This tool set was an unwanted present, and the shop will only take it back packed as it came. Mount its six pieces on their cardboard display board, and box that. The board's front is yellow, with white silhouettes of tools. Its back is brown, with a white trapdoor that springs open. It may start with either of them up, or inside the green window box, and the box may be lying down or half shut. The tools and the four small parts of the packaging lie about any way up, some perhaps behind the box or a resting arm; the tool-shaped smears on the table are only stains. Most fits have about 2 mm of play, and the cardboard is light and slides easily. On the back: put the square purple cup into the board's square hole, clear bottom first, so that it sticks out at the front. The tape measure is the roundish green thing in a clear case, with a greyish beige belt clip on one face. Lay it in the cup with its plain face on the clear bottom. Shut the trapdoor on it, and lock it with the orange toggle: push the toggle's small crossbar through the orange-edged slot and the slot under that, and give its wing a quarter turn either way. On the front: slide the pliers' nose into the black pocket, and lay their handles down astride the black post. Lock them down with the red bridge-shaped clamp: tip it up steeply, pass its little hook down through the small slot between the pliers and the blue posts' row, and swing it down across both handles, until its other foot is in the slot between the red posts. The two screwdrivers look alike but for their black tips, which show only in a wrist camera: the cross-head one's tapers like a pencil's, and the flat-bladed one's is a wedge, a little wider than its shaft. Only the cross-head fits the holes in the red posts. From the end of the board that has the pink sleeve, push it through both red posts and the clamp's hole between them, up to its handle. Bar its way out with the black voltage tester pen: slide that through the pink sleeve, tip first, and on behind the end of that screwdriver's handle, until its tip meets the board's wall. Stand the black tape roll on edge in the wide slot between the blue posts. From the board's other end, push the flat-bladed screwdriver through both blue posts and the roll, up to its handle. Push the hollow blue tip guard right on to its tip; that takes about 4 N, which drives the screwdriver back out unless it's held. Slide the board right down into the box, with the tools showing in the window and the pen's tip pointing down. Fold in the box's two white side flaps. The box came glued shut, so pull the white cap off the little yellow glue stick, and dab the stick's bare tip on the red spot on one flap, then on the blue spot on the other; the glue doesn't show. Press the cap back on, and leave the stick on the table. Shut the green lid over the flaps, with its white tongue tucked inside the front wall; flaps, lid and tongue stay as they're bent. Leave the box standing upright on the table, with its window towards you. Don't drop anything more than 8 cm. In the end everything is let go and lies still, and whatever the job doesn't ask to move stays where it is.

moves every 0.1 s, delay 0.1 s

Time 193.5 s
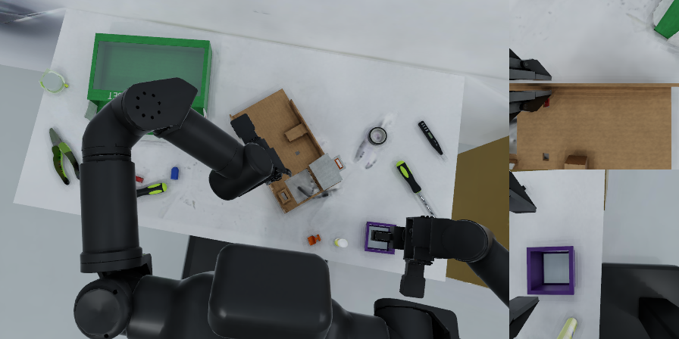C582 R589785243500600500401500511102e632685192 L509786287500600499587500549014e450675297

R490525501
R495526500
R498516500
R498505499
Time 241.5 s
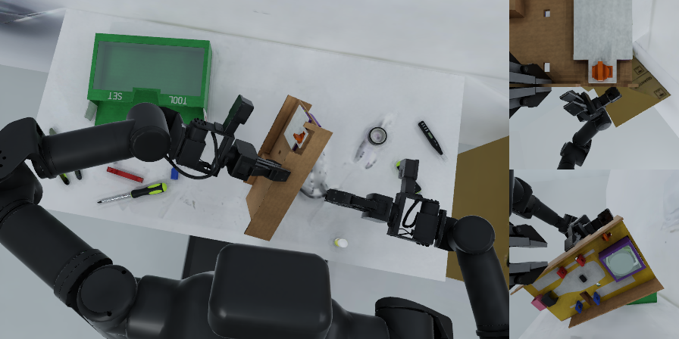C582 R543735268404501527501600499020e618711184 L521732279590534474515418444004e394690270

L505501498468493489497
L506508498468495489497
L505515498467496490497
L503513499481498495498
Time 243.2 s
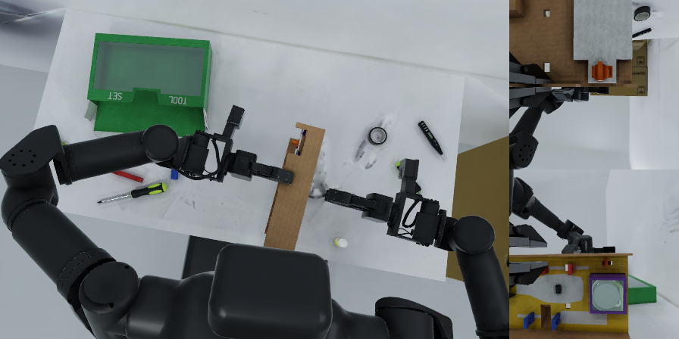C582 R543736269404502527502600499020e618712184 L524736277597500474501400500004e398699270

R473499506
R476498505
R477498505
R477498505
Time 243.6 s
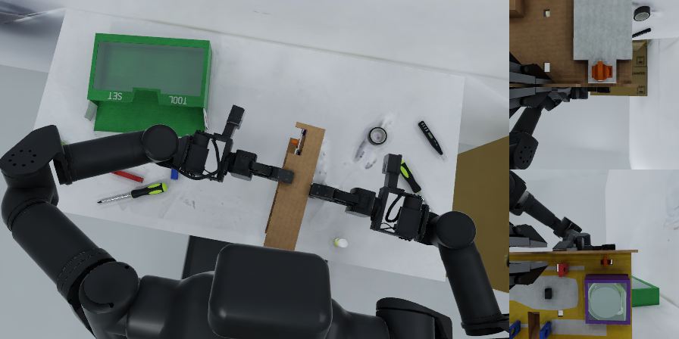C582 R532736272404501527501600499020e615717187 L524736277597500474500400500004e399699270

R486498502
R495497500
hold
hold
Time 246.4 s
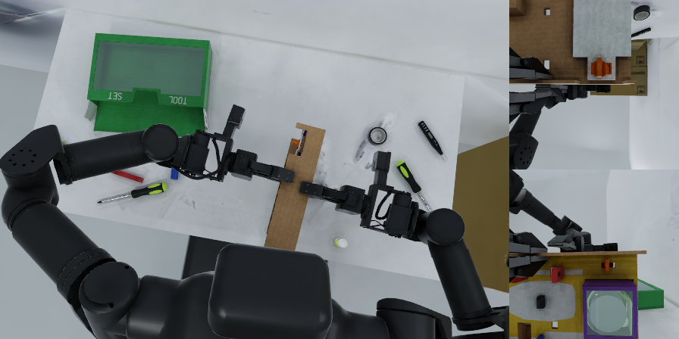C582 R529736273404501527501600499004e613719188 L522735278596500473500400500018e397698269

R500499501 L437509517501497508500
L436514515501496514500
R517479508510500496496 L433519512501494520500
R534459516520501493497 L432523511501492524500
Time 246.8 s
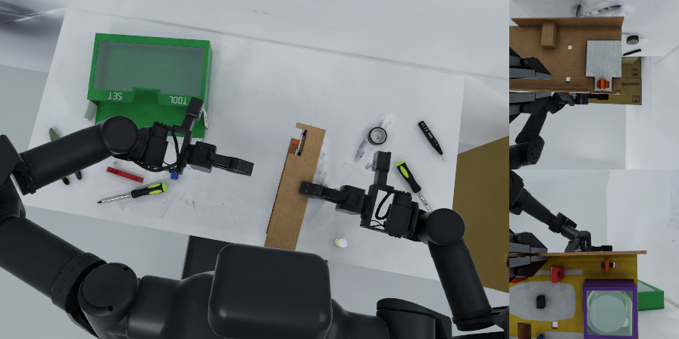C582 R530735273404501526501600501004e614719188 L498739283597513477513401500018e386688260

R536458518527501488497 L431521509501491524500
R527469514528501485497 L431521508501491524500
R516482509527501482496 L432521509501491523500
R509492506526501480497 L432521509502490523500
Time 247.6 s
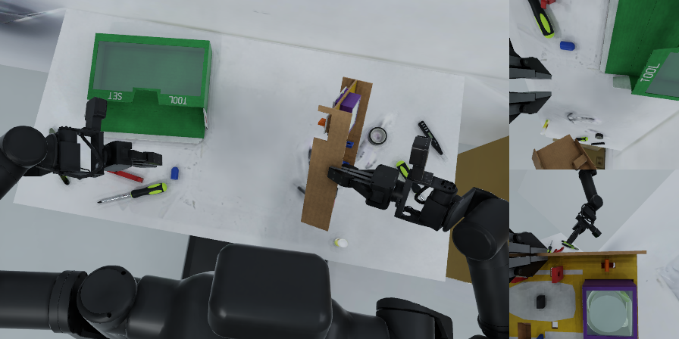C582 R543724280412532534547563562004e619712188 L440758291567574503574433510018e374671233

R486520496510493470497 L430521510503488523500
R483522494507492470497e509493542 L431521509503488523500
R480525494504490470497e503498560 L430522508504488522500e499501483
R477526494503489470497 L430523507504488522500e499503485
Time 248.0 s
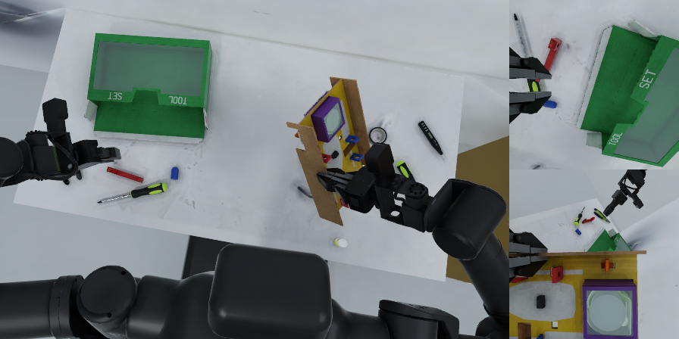C582 R538735278431565532562531572004e622708201 L411767296537592517590461521018e373668225

R475529495500487470497 L431522508505487522500
R472531495498486471497e474488593 L431522507505488522500
R469540493495485470497e466474595 L430523505505488521500
R468550489492484467497e451470596 L430523504505487521500
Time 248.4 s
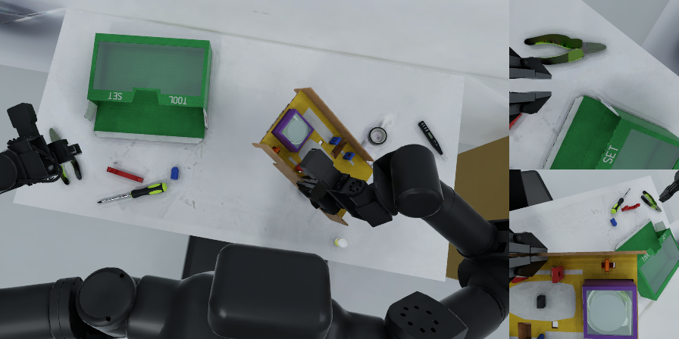C582 R528747275456587522557509581004e614708232 L381776301501596528593488536018e373669222

R465558486491484467497e434475588 L460515500502493513500
R464562485491485469497e420480575 L490507496499499503500
R472556489493489478497 L501502498
R482549495496493485497
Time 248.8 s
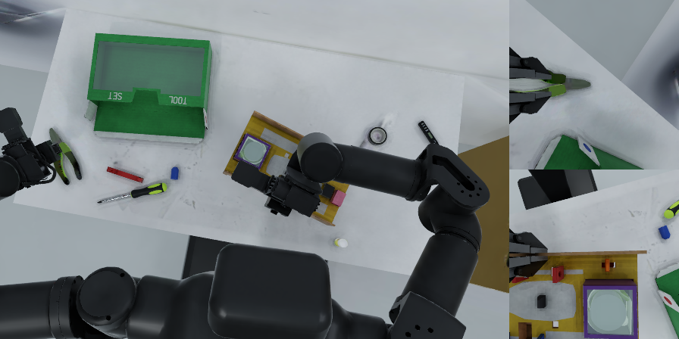C582 R513768269490599504542501591004e592702261 L368780302485594531590500543018e373670223

R492539498498496492497
R497531497499498497497e487505502
R500522499e497498502
R501515501
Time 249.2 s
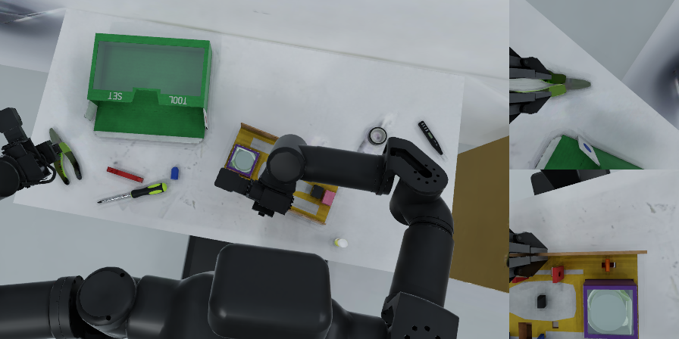C582 R510783268499600500537500593004e579705265 L368780301485594531590500543018e373670223

R500508502
R500503500
hold
hold
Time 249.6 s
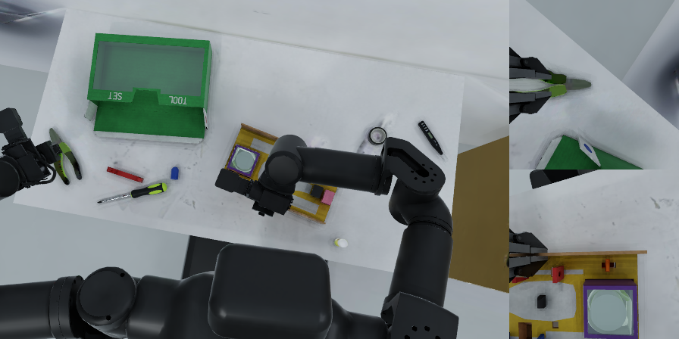C582 R510785268500600501537499593004e579705265 L368781301485594531590500543018e373670223

hold
R500501500500500500514 L500500500500500500540
R500501500500500500512 L500500500500500500540
R500501500500500500509 L499500500500500500540
L500500500500500500522
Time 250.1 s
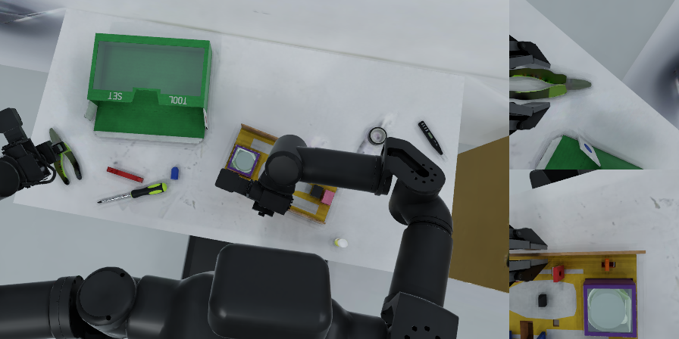C582 R510785268500600501537499593014e579705265 L368781301485594531590500543054e373670223

L500500501500500500511
hold
hold
hold
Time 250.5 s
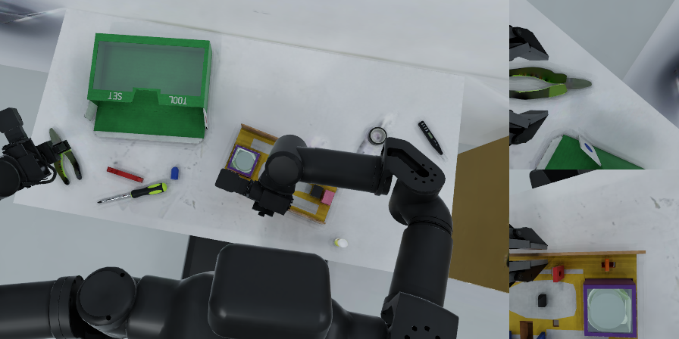C582 R510786268500600501537499593015e579705265 L368781301485594531590500543070e373670224

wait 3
L497513504
L495526508
L495531507
Re500490506 L495529505
Re500488507 L496525505
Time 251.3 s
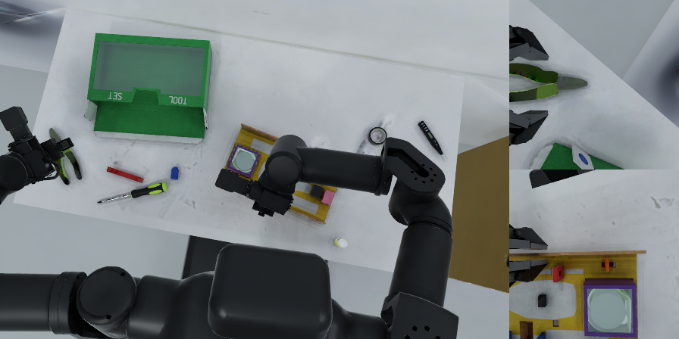C582 R510786268500600500538500593015e579704265 L366790305485594531590500543070e374674231

R501499502 L496523504
L497514502
L498505499
hold
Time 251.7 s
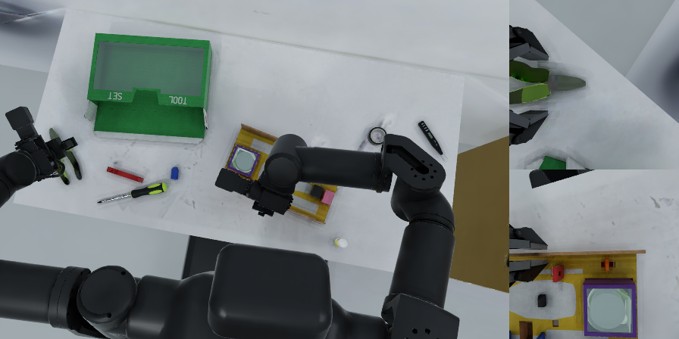C582 R510786268500600501538499593015e579702267 L365797307485594531590500543070e375677238

hold
hold
R500482500 L500501499500499500460
R501464500 L500501499500499500460
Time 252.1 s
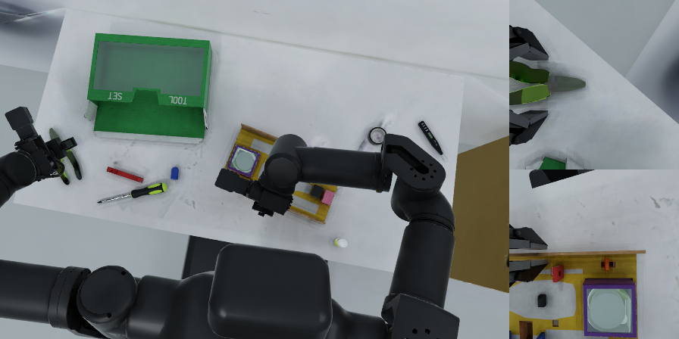C582 R510784268500600500537500593015e580701267 L365797307485594531590500543065e375677238

R522461506503501503500 L500500499500500500460
R542465510504501506500 L501500500500501500460
R560472510504502508500 L501500500500500500460
R565476511505502510500e576482453 L501500500500500500460
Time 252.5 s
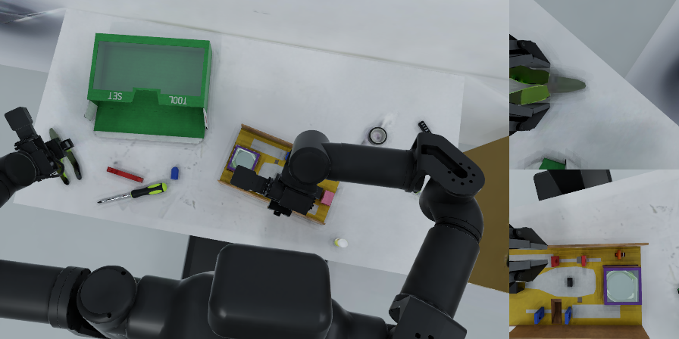C582 R521771269494600503538499593015e594693263 L365797307485594531590500544050e375677237

R568479509505503509500e574480441 L503482499500501500490
R568478509505502509500 L505464499500502501490
R568478508505502509500 L529459501498512502490
R573477507505502509500e550462407 L554464500496522503490
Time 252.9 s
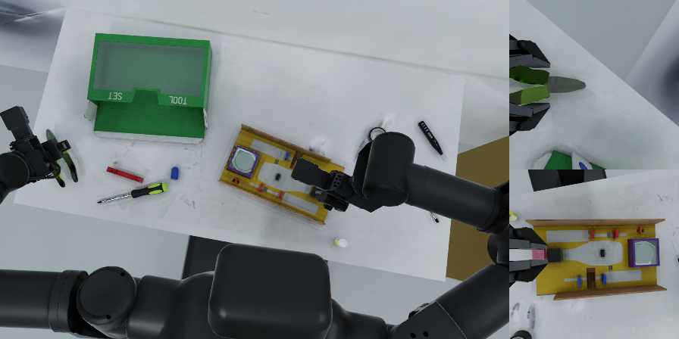C582 R547763273481598509540499592015e621686239 L367789304484595528592503540050e374674232

R578475507505502510500e538460399 L569472498495526503490
R582476505504501510500e523464399 L570478495494527504490
R583477503504502509500e510471411 L572482494494529503490
R580480505504504508500 L572483495494529503490
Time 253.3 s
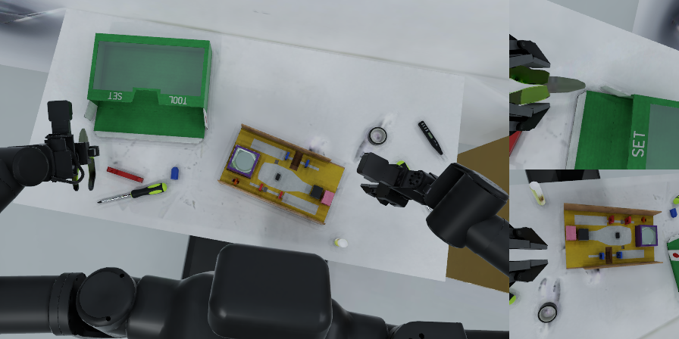C582 R574753277466593515540499592015e634673207 L392779301488596524599511503050e374672231

R547490503502503504500 L571485495495529503490
R519499501 L573486495495529502490
L572488494495529502490
L572490494495530501490
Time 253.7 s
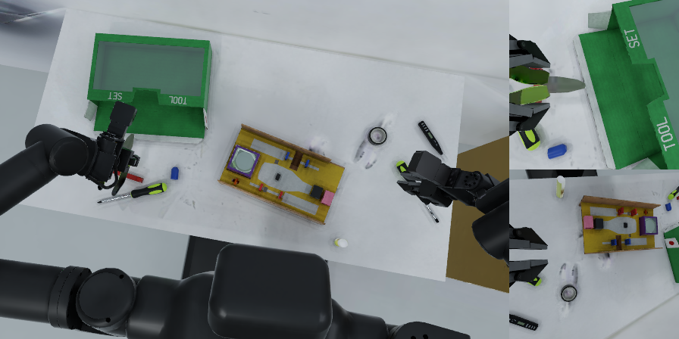C582 R590749278462590519542499591015e634669192 L421774297492598518591514462050e377675243

L570491493496529500490
L569492493496529500490
L558494494497524500490e531500550
L548495497498519500490e530496542
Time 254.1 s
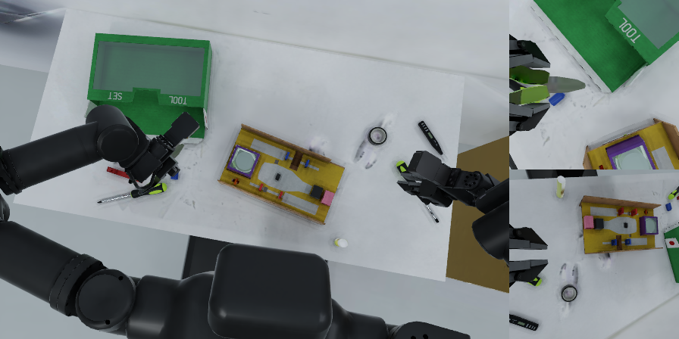C582 R590749278462590519543499591015e634669192 L449772293498599513568511428050e386680262

L537496497498517501490
L536497497498516500490
L535497497499515500490
L535497497499515500490
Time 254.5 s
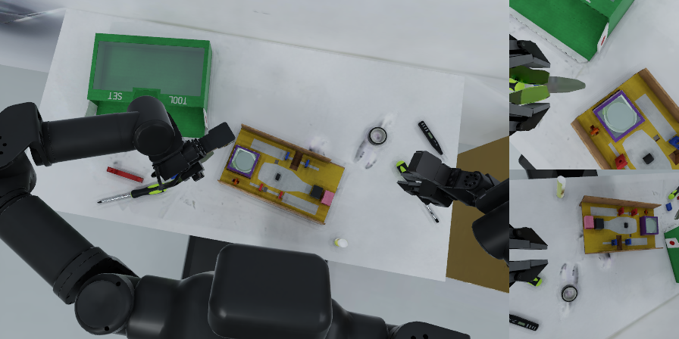C582 R590749278462590519543499590015e634669192 L465771291500600509549508413050e398680277

L535497497498515499490
L536497498499515499490
L539498498500516499490
L543498496499517499490
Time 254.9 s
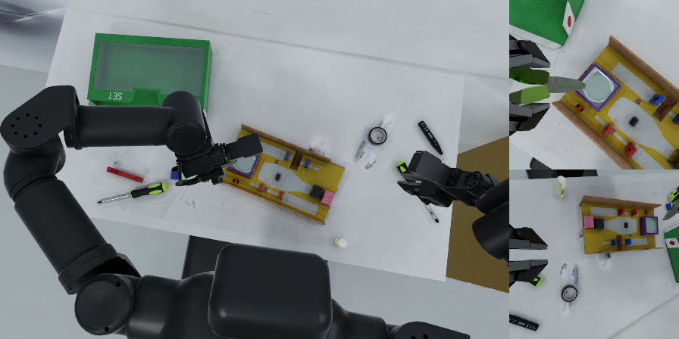C582 R590749278462590519543499590015e634669192 L479770289502600506528505404050e412681286

L551498495498521499490e552491523
L558499494498525498490e559488522
L551500496500522498490
L543502496500518498490
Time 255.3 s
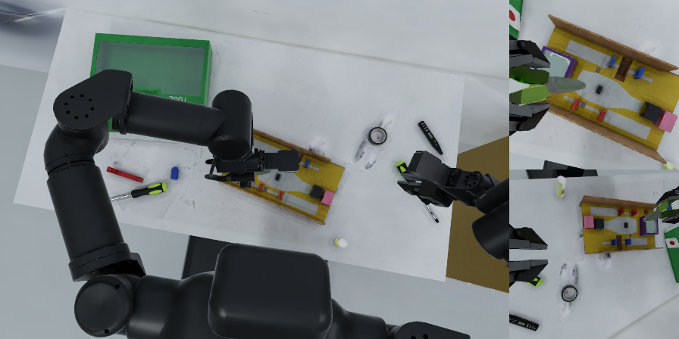C582 R590749278462590519543499590015e634669192 L500770286506600501497501400050e432679294

L548507494499520498490
L557509492499524497490e554493503
L542523493499517498490e542502500
L521536499501510500490
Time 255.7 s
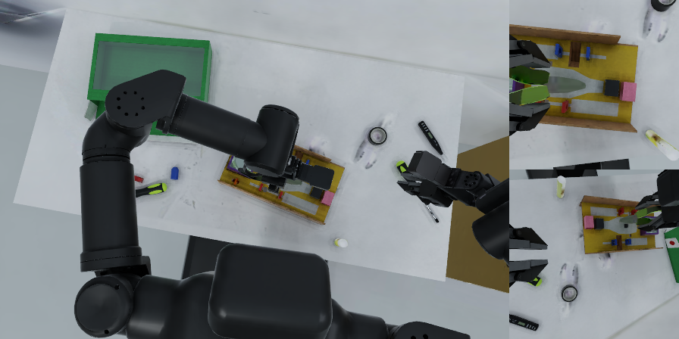C582 R590749278462590519543499590015e634669192 L521774283510599497468500405050e450679296

L505527499500504501490
L500509497
hold
L501499501
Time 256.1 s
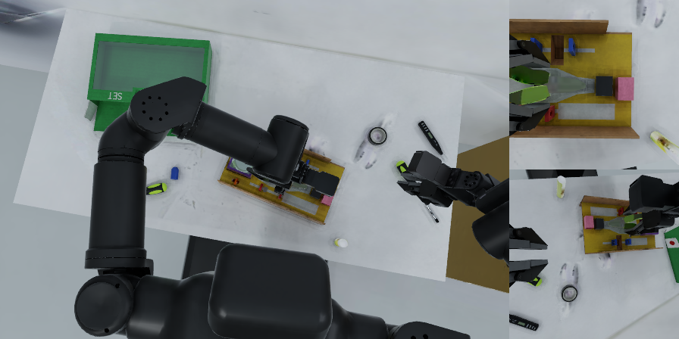C582 R590749278462590519543499590015e634669192 L524782283509600497463500407050e456682296

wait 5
L502502500
L504504500500501500490
L504505499
L503505497500502500490
L504505497e501511498
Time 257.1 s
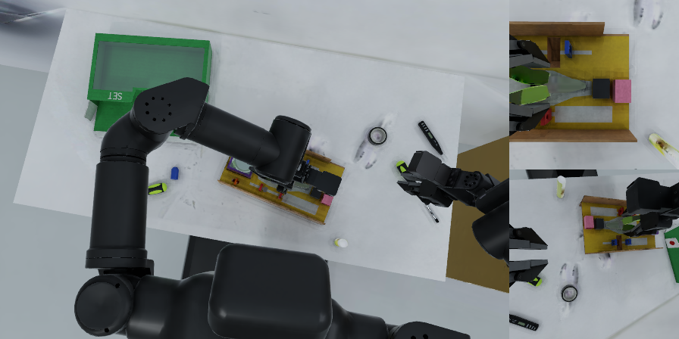C582 R590749278462590519543499590015e634669192 L526783283510599497462501408050e457682295

L504505497499502500490e500513498
L505504495
L505503496499500498490
L506502496
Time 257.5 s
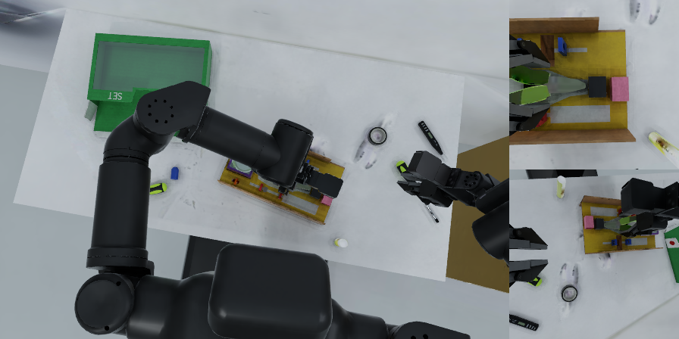C582 R590749278462590519543499590015e634669192 L527784282510599496460501409050e458686295

L505503496499500497490
L506503496498500496490e493511498
L504503496498500497490e492512498
L504503493498500496490
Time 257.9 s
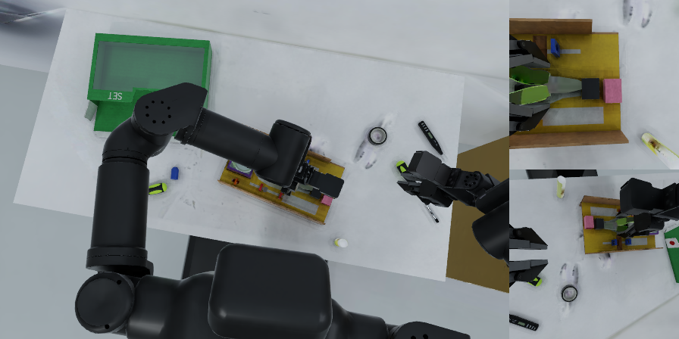C582 R590749278462590519543499590015e634669192 L529785282514599495460501408050e456688294

L505503493498500495490
L505503495497500495490
L504505496496500493490
L501507497496500491490
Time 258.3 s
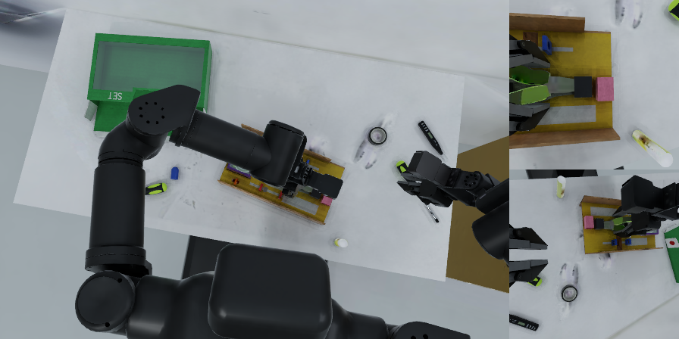C582 R590749278462590519543499590015e634669192 L532786280522597492460502408050e452691294

L498508497496500492490
L498505496497500496490
L498502497e495506498
L499501498
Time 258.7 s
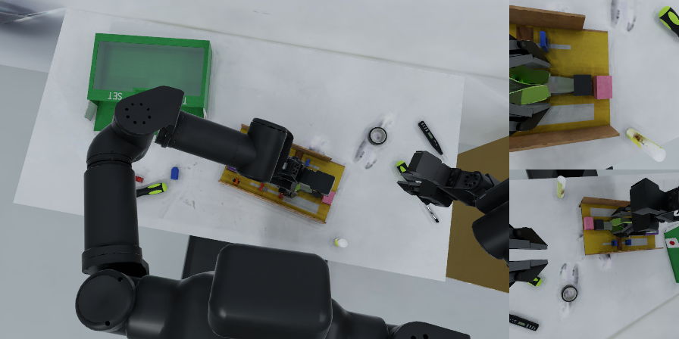C582 R590749278462590519543499590015e634669192 L532788280531594488460502408050e446693293

L500500498
L500500498
L500501498
L500501498
L500500498
L500500498
L500500498
L500500498
L500500498
L500500498
hold
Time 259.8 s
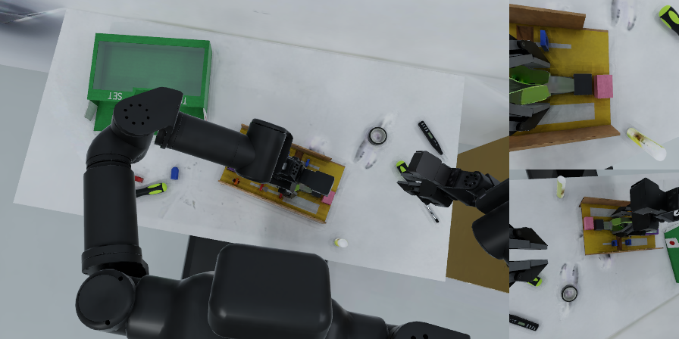C582 R590749278462590519543499590015e634669192 L532788280531594488460501408050e446694293

hold
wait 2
L500501500500500500517
L500500500500500500517
L500500500500500500514
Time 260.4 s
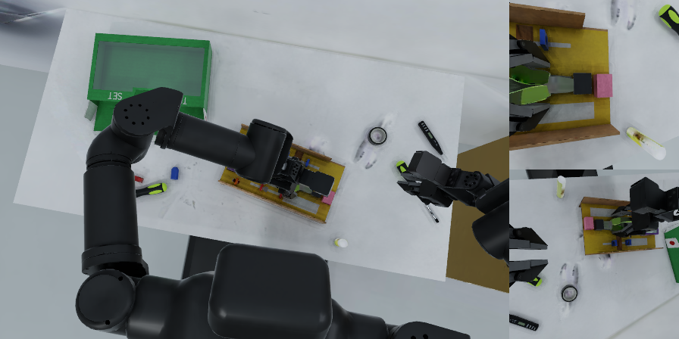C582 R590749278462590519543499590015e634669192 L532788280531594488460501408056e446694293

hold
hold
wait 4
L494484502
L489468504
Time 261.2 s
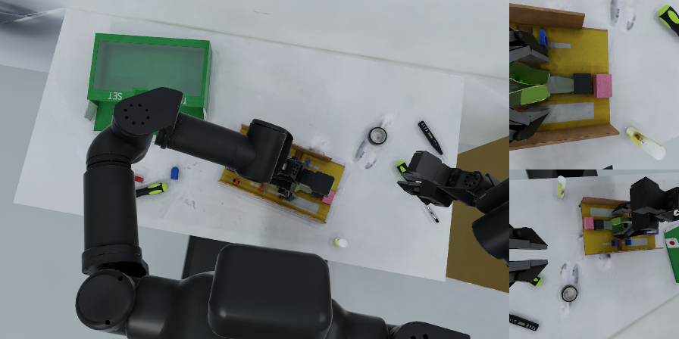C582 R590749278462590519543499590015e634669192 L531787279531594487460501408065e445693293

L482468508501500500500
L474476507502500501500
L467489505501499503500
L466497504
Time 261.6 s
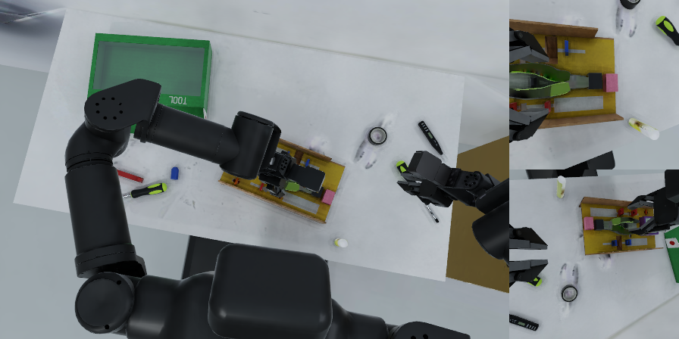C582 R590749278462590519543499590015e634669192 L523777281530595489461501408065e436686294

L463501503501500503500
L463500503501499503500
L464500503501499503500
L464501503501499503500
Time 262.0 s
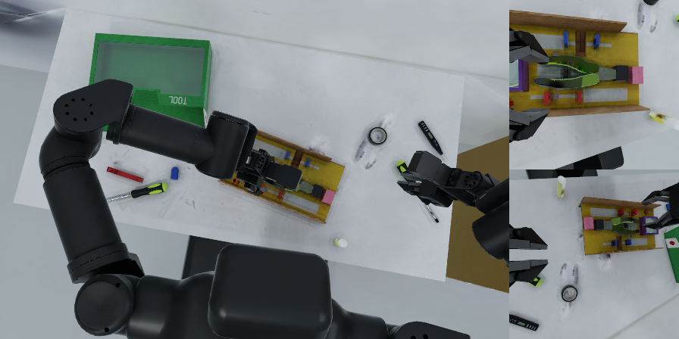C582 R590749278462590519543499590015e634669192 L508776283526596490462501408065e425682292

L464500502
L464500503501500502500
L463500503501499503500
L464500502501499503500
